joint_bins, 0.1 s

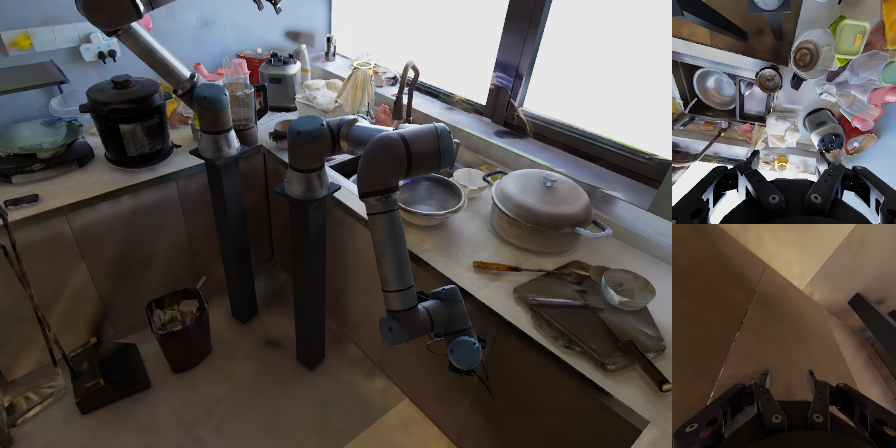R joints -28 -19 76 -106 -60 -149, -21 -812 -160, 72 26 -64, -34 94 0, 62. L joints 71 -127 113 -103 -82 -14, 371 266 525, 50 -2 -87, 4 100 0, 88. Camera -960 -1035 897, 65 47 -60, 60 -80 2

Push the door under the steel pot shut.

124 123 130 132 125 125 209 128 128 128 128 128 128 255
